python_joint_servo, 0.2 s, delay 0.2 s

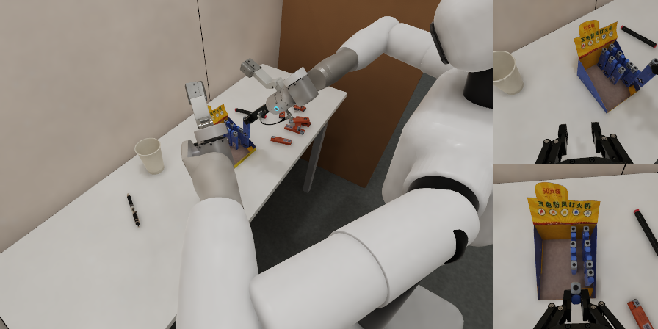R joints 93 22 -98 -99 132 3 -75, 528 -23 174, 67 0 -74, -1 -100 0, 12. L joints -111 68 114 -112 -104 29 12, 513 178 220, 63 -42 -65, -51 -86 6, 31. Camera 64 535 750, 44 -51 -74, -77 -64 -1
right.servo_j([1.631, 0.378, -1.703, -1.721, 2.296, 0.049, -1.317])
right.gripper.move(0.012)
left.servo_j([-1.940, 1.189, 1.982, -1.957, -1.819, 0.498, 0.217])
left.gripper.move(0.031)

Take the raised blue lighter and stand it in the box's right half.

right.servo_j([1.580, 0.345, -1.747, -1.613, 2.243, 0.050, -1.226])
right.gripper.move(0.000)
left.servo_j([-1.920, 1.181, 1.978, -1.998, -1.858, 0.442, 0.276])
left.gripper.move(0.030)
